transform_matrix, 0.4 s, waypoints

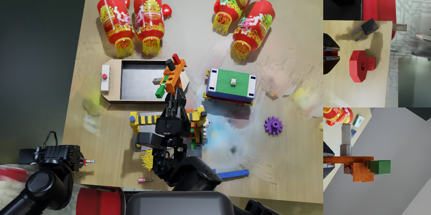R 409 -22 299, 99 -11 5, -12 -82 56, 10. L 240 294 73, 0 -9 -100, 100 -1 0, 9. Camera 155 20 1162, 24 0 -97, 0 -100 0
right matrix: 0.018 -0.122 0.992 0.409 0.558 -0.823 -0.111 -0.022 0.830 0.555 0.053 0.299; gripper: 0.010
left matrix: 0.013 1.000 -0.001 0.240 0.996 -0.013 -0.088 0.294 -0.088 0.000 -0.996 0.073; gripper: 0.009

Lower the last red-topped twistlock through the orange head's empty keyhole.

right matrix: 0.015 -0.125 0.992 0.410 0.563 -0.819 -0.112 -0.022 0.826 0.560 0.058 0.299; gripper: 0.000
left matrix: 0.268 0.938 0.217 0.328 0.958 -0.237 -0.161 0.237 -0.100 0.252 -0.963 0.166; gripper: 0.000
